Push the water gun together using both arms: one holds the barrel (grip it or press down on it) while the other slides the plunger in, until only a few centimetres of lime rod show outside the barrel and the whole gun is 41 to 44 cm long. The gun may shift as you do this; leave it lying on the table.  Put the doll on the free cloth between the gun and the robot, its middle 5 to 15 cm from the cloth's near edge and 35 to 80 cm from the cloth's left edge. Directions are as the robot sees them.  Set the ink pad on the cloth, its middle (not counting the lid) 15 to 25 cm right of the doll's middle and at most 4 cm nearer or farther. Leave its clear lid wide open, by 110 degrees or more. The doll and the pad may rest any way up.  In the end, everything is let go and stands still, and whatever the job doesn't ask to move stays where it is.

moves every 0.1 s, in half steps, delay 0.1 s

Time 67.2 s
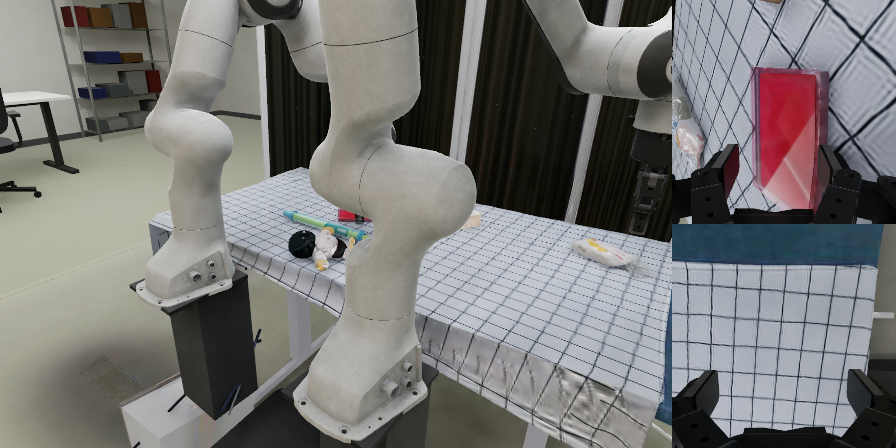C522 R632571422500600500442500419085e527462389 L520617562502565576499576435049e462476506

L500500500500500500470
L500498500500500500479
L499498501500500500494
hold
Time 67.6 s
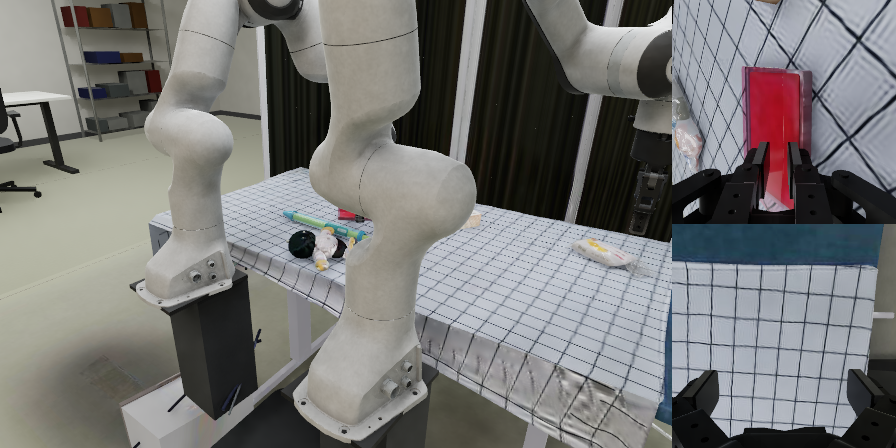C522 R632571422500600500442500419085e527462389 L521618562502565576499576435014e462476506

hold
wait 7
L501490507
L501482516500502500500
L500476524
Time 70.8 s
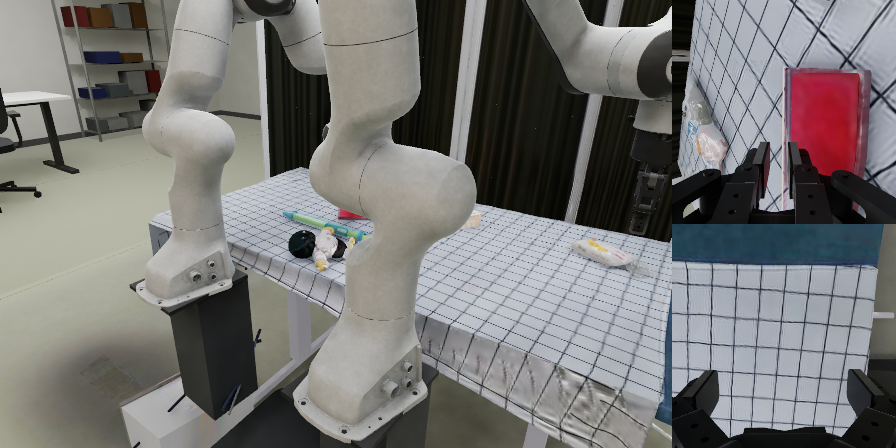C522 R632571422500600500442500419085e527462389 L521612571503565576497576435014e458474506

hold
hold
L500500503500500500486
L501500501500500500486
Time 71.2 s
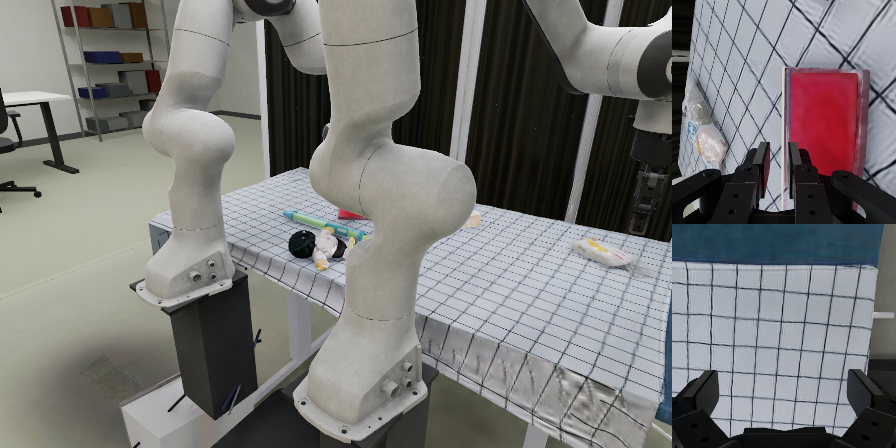C522 R632571422500600500442500419085e527462389 L521612571503565576497576435014e458474506

L501500501500500500487
hold
hold
hold
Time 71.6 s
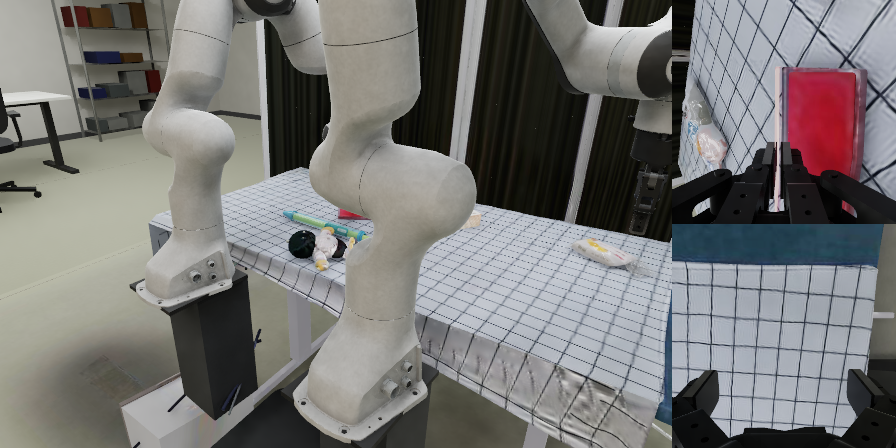C522 R632571422500600500442500419085e527462389 L520612571503565576497576436004e458473506

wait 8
L501480499486504502496
L503458497473508506496
L500438497460512506496
L497420503456512508496
L494416503454510506496
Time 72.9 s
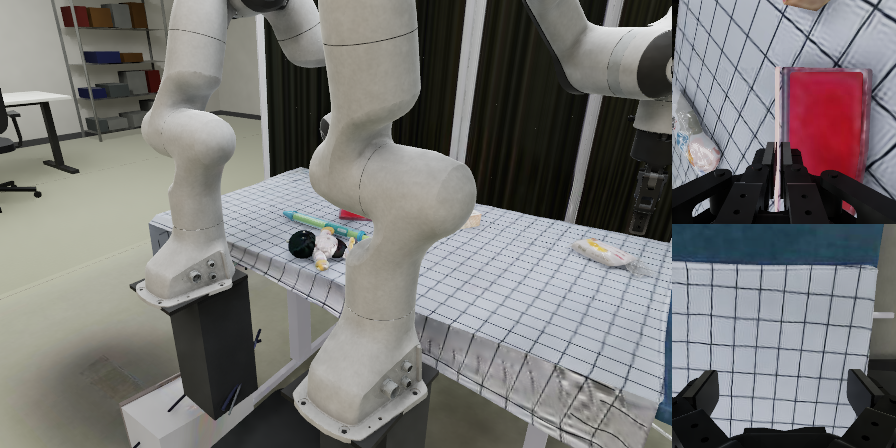C522 R632571422500600500442500419085e527462389 L522608570505574567491567426004e454471504

L493420498454510506496
L492432488457510506496
L490458482469510504496
L490460477466510504496
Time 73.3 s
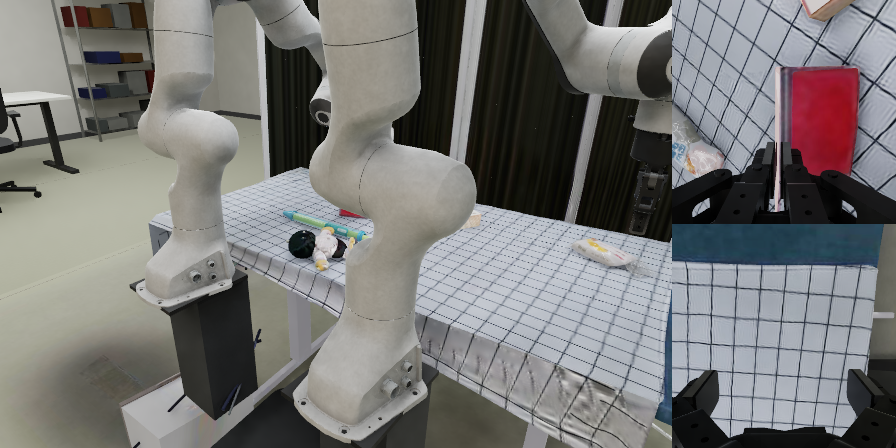C522 R632571422500600500442500419085e527462389 L523594572505587549484549414004e445466498

L492458473461510505496
L493448474454512506496
L490436482454512509496
L491428487454514509496
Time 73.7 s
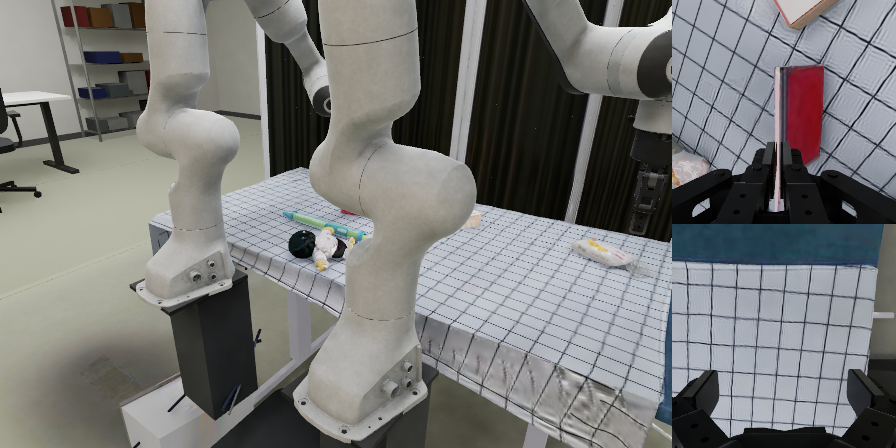C522 R632571422500600500442500419085e527462389 L522588569505595531478532408004e442464494

L499426487454514509496
L505428485451514509496
L509454486464510505496
L510478491476504503496
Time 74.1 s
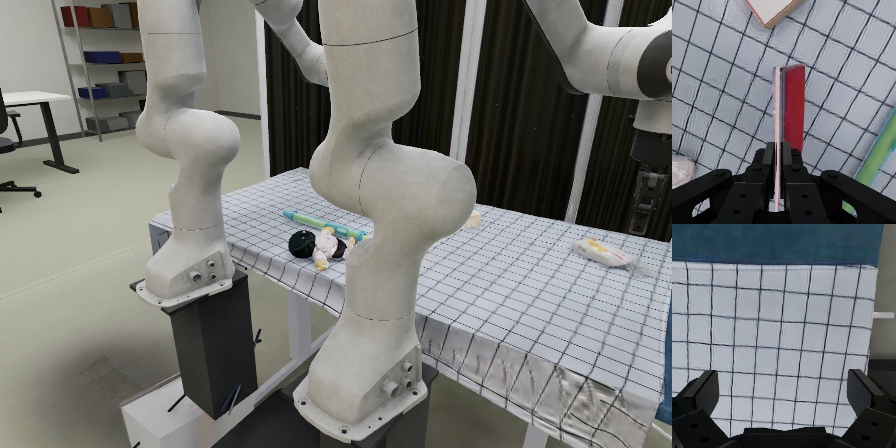C522 R632571422500600500442500419085e527462389 L520576569501599512471511405004e439463490

L510500491486502499496
L509514486487500498496
L509518486487500498496
L508518488487500498496
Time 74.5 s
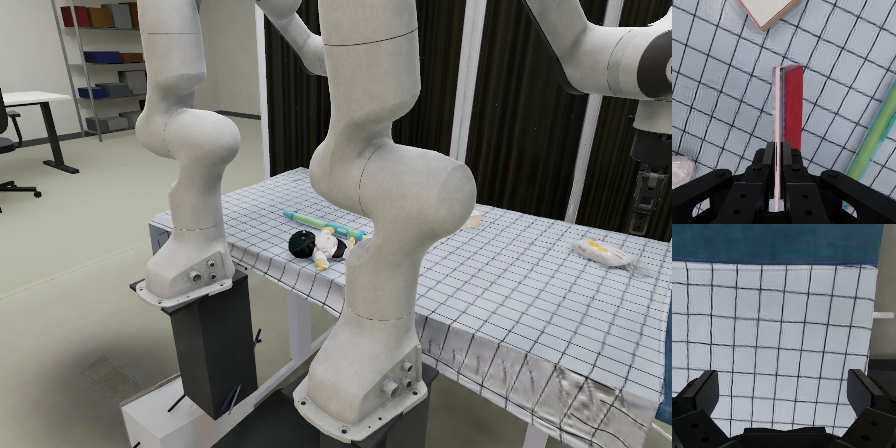C522 R632571422500600500442500419085e527462389 L521573569500600508469508405004e439463490

L508516490490500498496
L507510496494500500496
L507504502
L506498503
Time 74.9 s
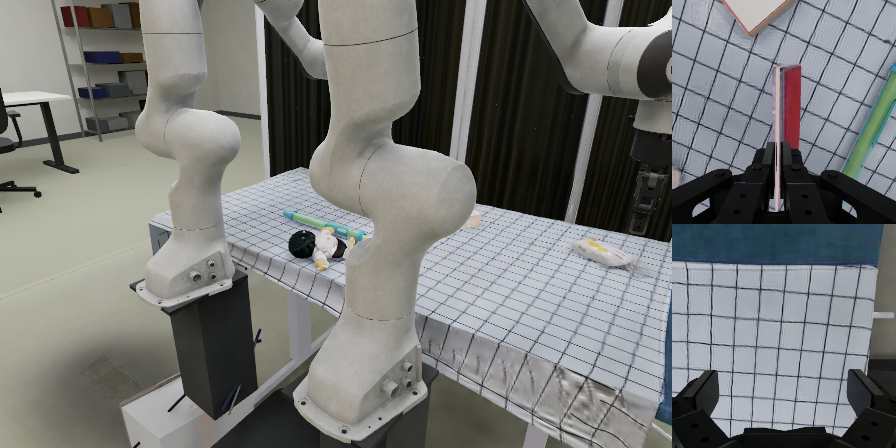C522 R632571422500600500442500419085e527462389 L521575567501600503469504405004e440464492

L503496503
L501496501
hold
hold
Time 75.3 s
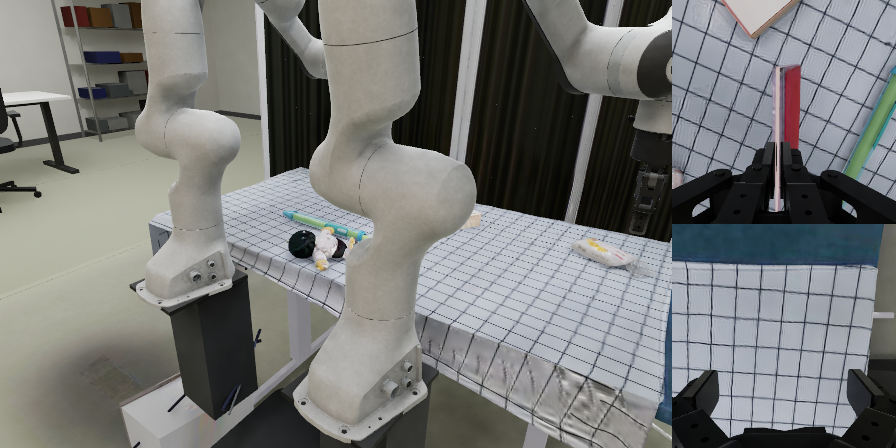C522 R632571422500600500442500419085e527462389 L522575568501600503469503405004e440464492

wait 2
L510496472497506503496
L521494443493510504496
L534490421491516505496
L529488436496512504496
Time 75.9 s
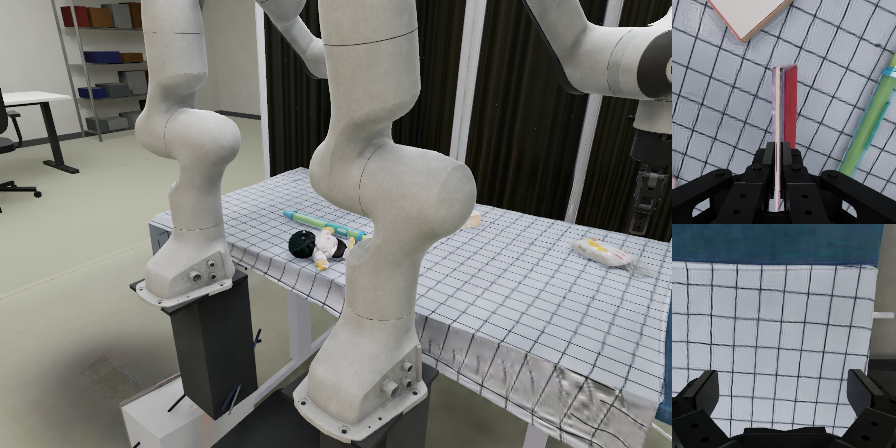C522 R632571422500600500442500419085e527462389 L523575564500600501467500406004e441464492

L530484432496514504496
L528482426496514504496
L530482417494514505496
L520482436496512504496
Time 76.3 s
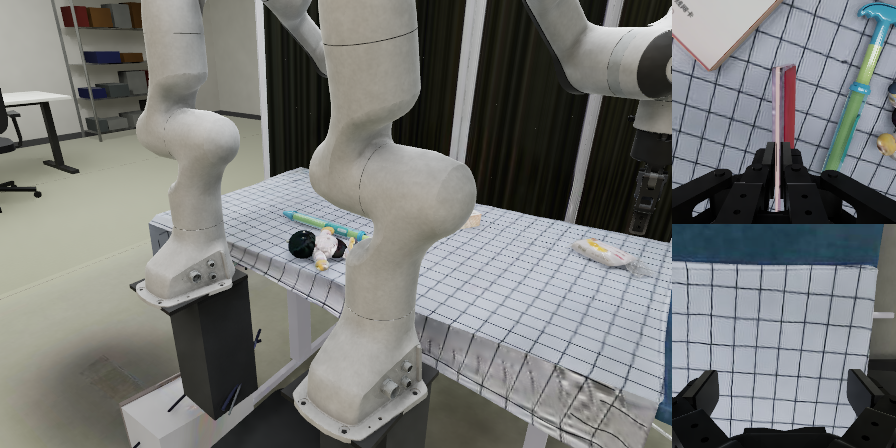C522 R632571422500600500442500419085e527462389 L529574553497600497460496409004e442464491

L521482433496512504496
L523480430496512504496
L527480419494516505496
L520482436496512504496
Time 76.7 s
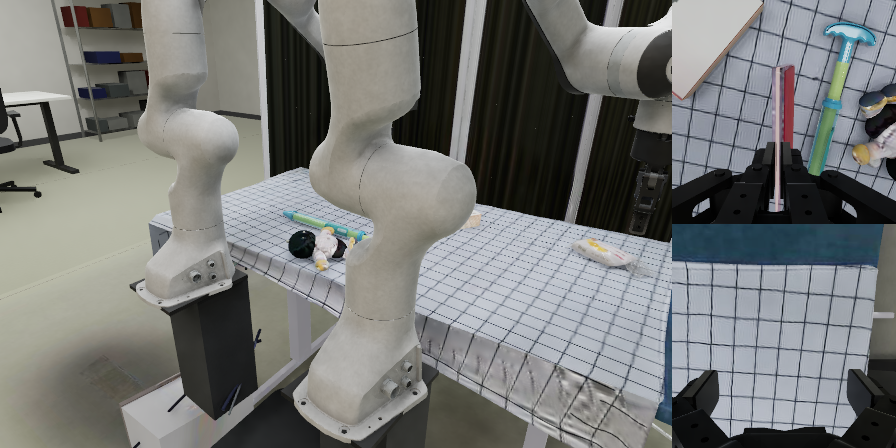C522 R632571422500600500442500419085e527462389 L533573543494600493454491412004e443464489

L523482433496514504496
L523484430496514504496
L528484421494516505496
L523486439496512504496
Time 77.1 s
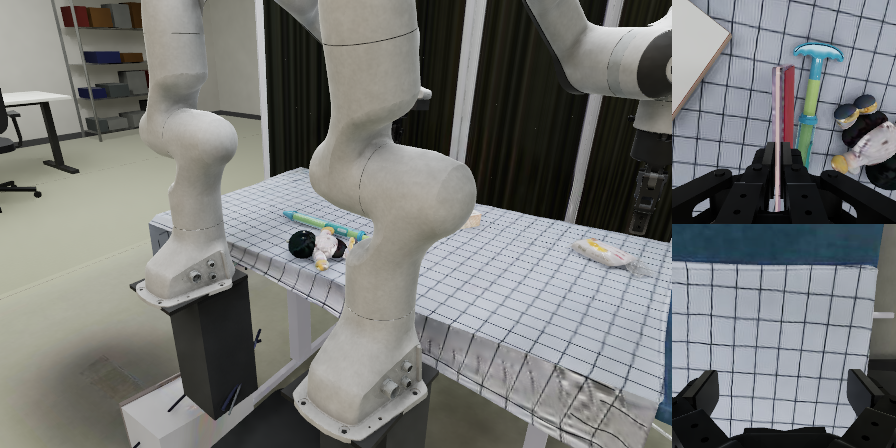C522 R632571422500600500442500419085e527462389 L537571532491599490448487416004e444464488

L526488436494512505496
L529490434494512505496
L535492423493514507496
L530496441494510505496
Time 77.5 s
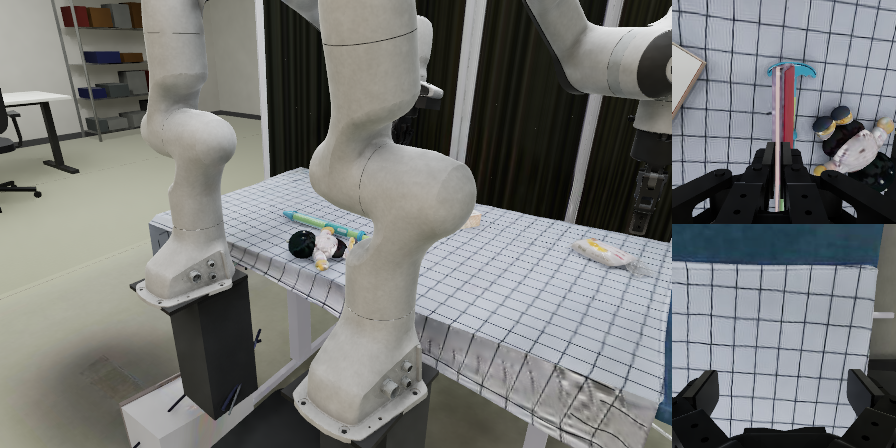C522 R632571422500600500442500419085e527462389 L541569522488599488442483420004e445464486

L527502435493512507496
L525506429493512507496
L523508418491514508496
L519514408491516508496
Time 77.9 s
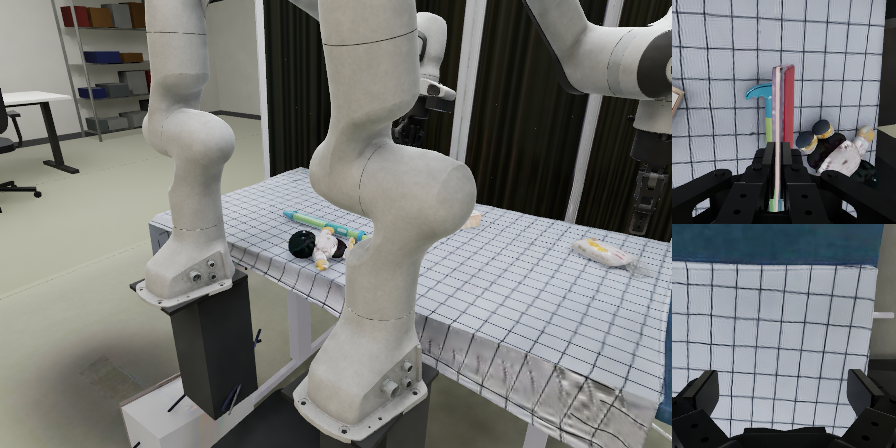C522 R632571422500600500442500419085e527462389 L545568511484598485437479426004e447464486

L512518403491518508496
L507522403490518509496
L499524404490518509496
L496526406490518509496
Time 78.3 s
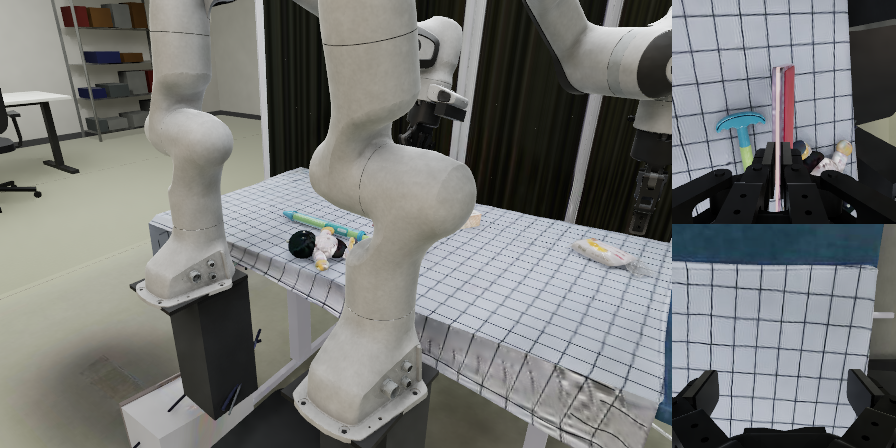C522 R632571422500600500442500419085e527462389 L546570496479596482431472433004e450465486

L495528408491518508496
L495522437494512505496
L500542452492510510496
L501562462488510514496
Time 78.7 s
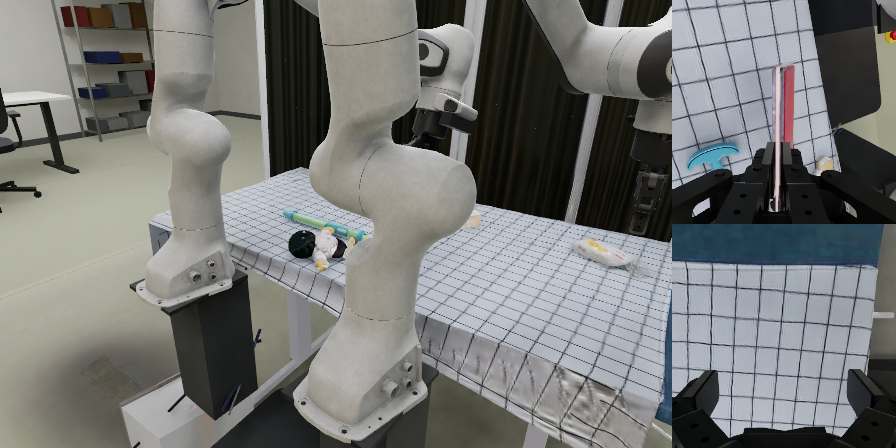C522 R632571422500600500442500419085e527462389 L546573483474594480426467441004e453466486

L503576465486510518496
L514592479485506519496
L526600496486504521496
L529594511488502519496
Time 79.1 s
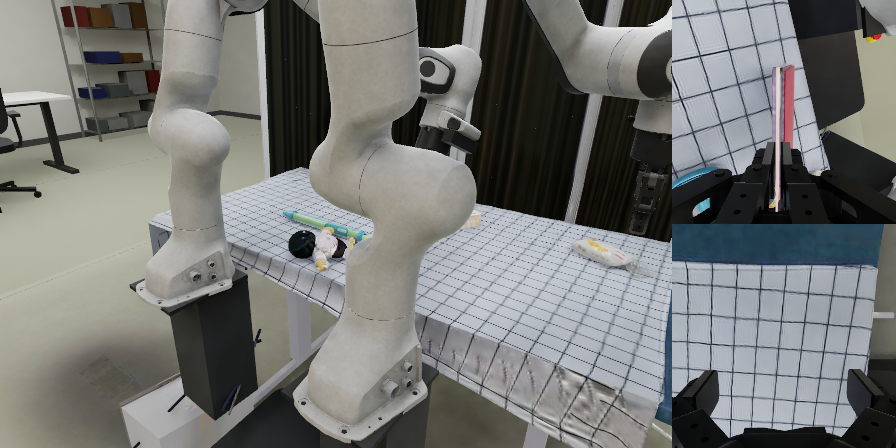C522 R632571422500600500442500419085e527462389 L545582478467591473427457446004e459470491

L537592529492502518496
L540584539498504515496
L535564536502506511496
L531556529505506509496
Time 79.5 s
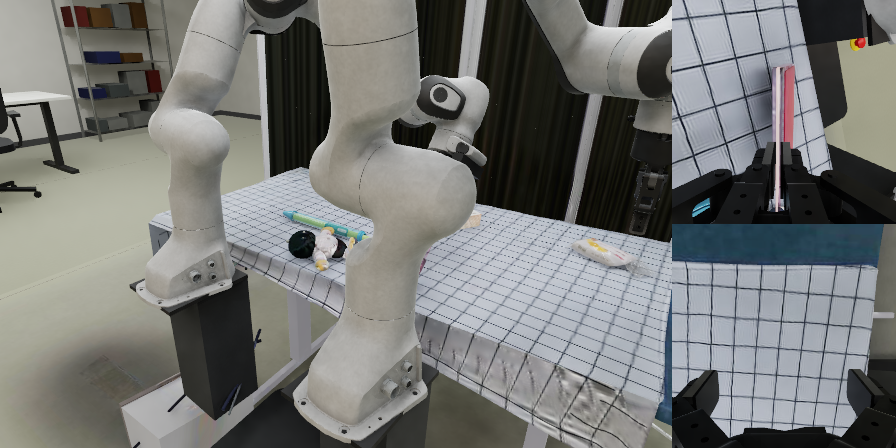C522 R632571422500600500442500419085e527462389 L549594480460585465431447450004e471479499

L523548522507506507496
L517544522508506506496
L510536520510506505496
L507536520511506503496
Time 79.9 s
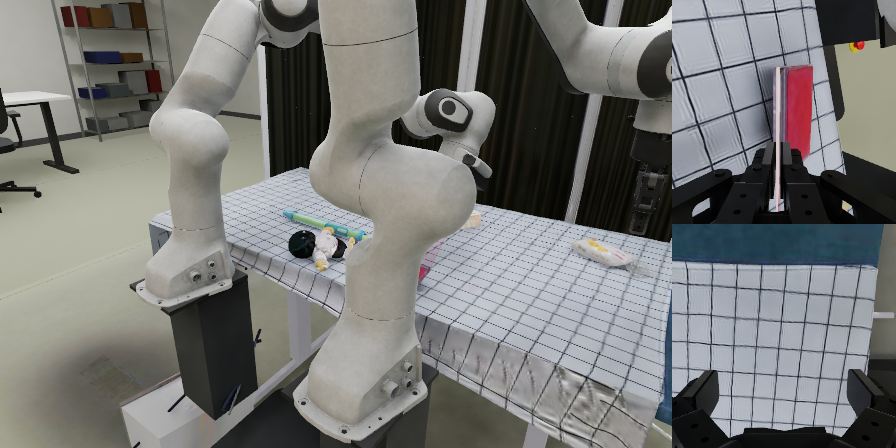C522 R632571422500600500442500419085e527462389 L553600481458583463433444451004e477485503

L506534519511506503496
L503534519511506503496
L505534517511506503496
L505534517510506502496
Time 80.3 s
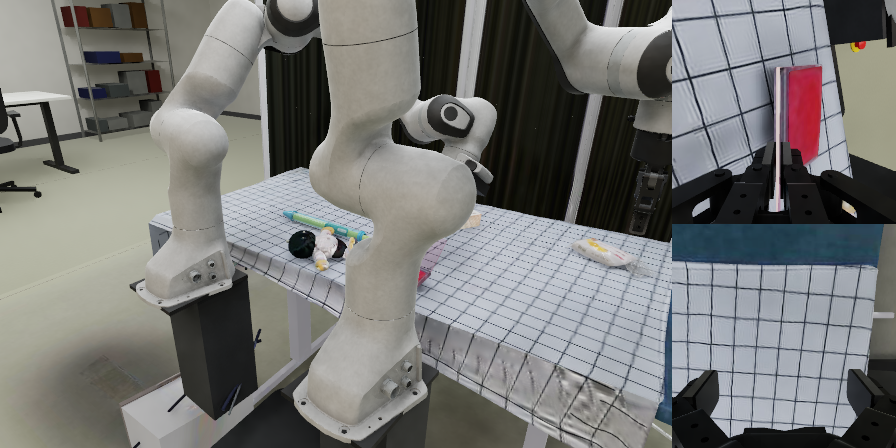C522 R632571422500600500442500419085e527462389 L554603482457582463433444451004e479487504

L505536517510506502496
L505532517511506501496
L505528517511506501496
L505522517511506501496
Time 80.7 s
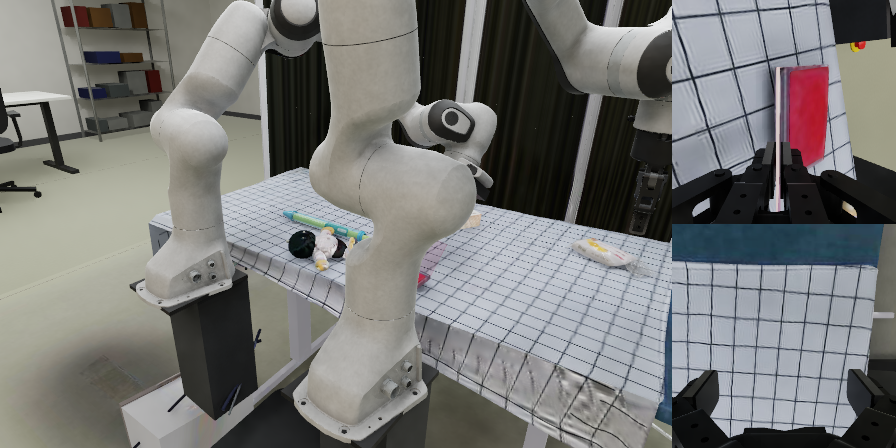C522 R632571422500600500442500419085e527462389 L554605482457582462434443452004e480489505

L503520516513506499496
L503518516513508499496
L502516517513508499496
L502514511510504499496
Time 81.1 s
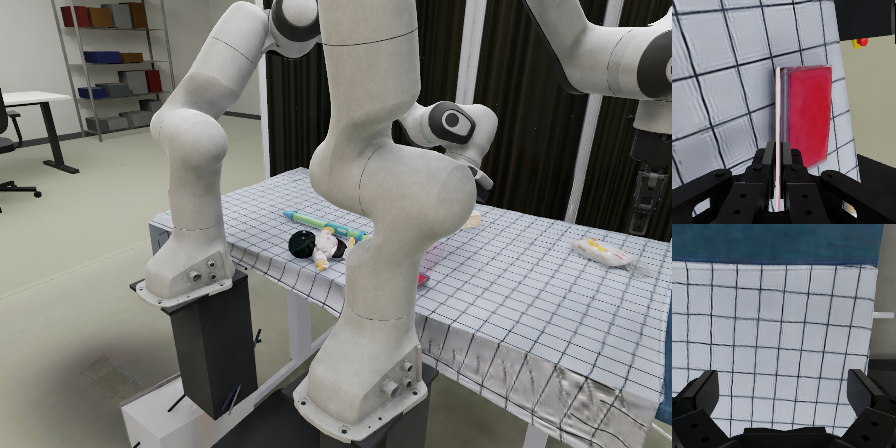C522 R632571422500600500442500419085e527462389 L554606483456582464433443452004e481490505

L503510506507502499496
L503508503
L503504503
hold
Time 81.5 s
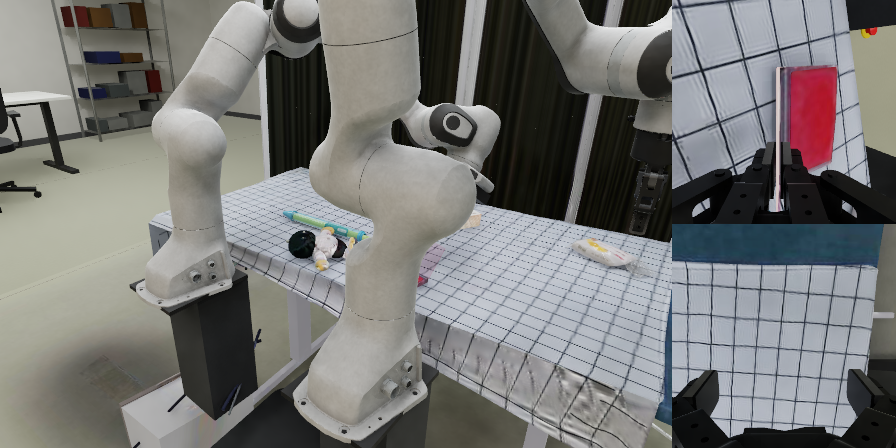C522 R632571422500600500442500419085e527462389 L554608484456584468432445452004e481490504

hold
hold
hold
hold
